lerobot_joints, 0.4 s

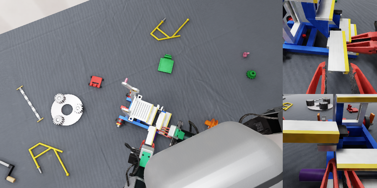R joints -32 141 -48 -143 -52 74, 242 -25 44, 72 65 -26, 67 -74 0, 8. L joints 29 140 -25 115 78 -51, 204 46 95, 60 -58 -55, -69 -73 1, 26. Camera 217 68 923, 21 -10 -97, -44 -90 0
{"right_j1.pos": -32.5, "right_j2.pos": 140.6, "right_j3.pos": -48.4, "right_j4.pos": -143.4, "right_j5.pos": -51.9, "right_j6.pos": 74.0, "right_grip.pos": 9, "left_j1.pos": 29.2, "left_j2.pos": 140.5, "left_j3.pos": -25.3, "left_j4.pos": 115.1, "left_j5.pos": 78.0, "left_j6.pos": -51.4, "left_grip.pos": 28}

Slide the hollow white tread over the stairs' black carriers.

{"right_j1.pos": -32.6, "right_j2.pos": 140.6, "right_j3.pos": -48.4, "right_j4.pos": -143.4, "right_j5.pos": -51.4, "right_j6.pos": 74.0, "right_grip.pos": 0, "left_j1.pos": 28.1, "left_j2.pos": 137.6, "left_j3.pos": -27.7, "left_j4.pos": 115.5, "left_j5.pos": 70.1, "left_j6.pos": -52.6, "left_grip.pos": 0}
